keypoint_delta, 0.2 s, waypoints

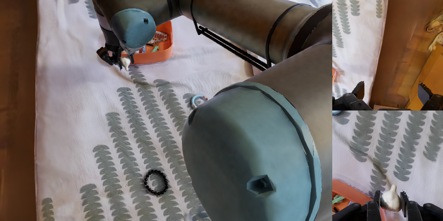R -123 643 461, 0 100 -1, -81 -1 -59, 35. L -383 330 87, -19 88 44, -92 -2 -38, 88. Camera 760, 0 91 42, 100 0 0

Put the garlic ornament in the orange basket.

R549501567473500479529500522 L500500500496500498504500502
